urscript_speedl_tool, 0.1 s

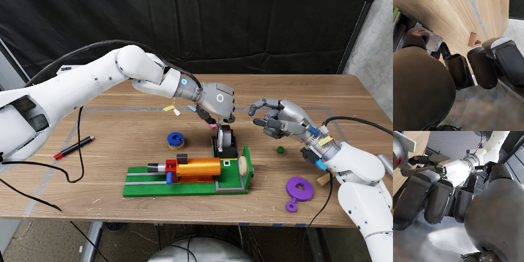R 134 386 390, -97 -8 -24, 25 -12 -96, 19, tips -54 -150 226, -52 -176 224, -27 -140 130, -8 -146 122, 9 -152 116. L 66 517 508, 10 85 51, 99 -14 4, 21, tips -58 155 217, -58 186 217, -28 152 127, -8 158 118, 9 162 111. Camera 642, -1 74 67, 100 2 0

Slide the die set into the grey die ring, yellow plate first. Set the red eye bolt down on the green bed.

speedl(in_tool([0.000, 0.000, 0.000, 0.00, 0.00, 0.00]), a=5) # right
rq_move(199) # right
set_thumb([0.000, 0.000, 0.000]) # right
set_index([0.000, 0.000, 0.000]) # right
set_middle([0.000, 0.000, 0.000]) # right
set_ring([0.000, 0.000, 0.000]) # right
set_little([0.000, 0.000, 0.000]) # right
speedl(in_tool([0.010, 0.001, -0.092, 0.00, 0.00, 0.00]), a=5) # left
rq_move(192) # left
set_thumb([0.000, 0.000, 0.000]) # left
set_index([0.000, 0.000, 0.000]) # left
set_middle([0.000, 0.000, 0.000]) # left
set_ring([0.000, 0.000, 0.000]) # left
set_little([0.000, 0.000, 0.000]) # left
